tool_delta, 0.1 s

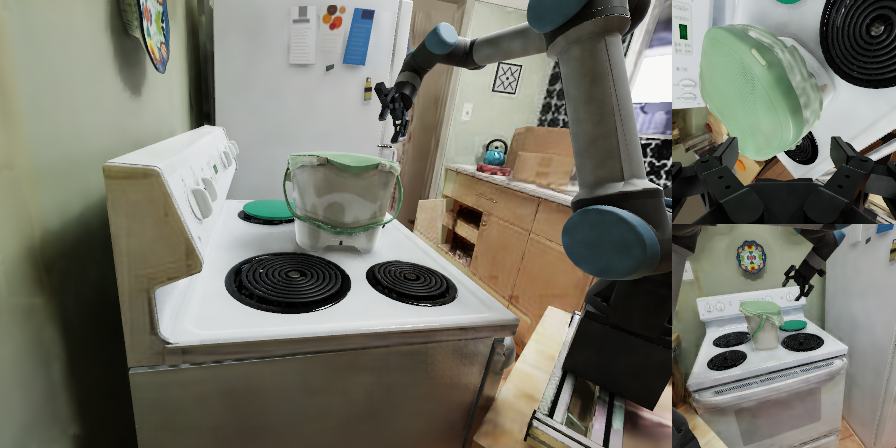R 152 27 957, -30 74 -60, 55 65 52, 85. Camera 321, 3 32 95, 100 -10 0

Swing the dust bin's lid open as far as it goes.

R564485546528480468500
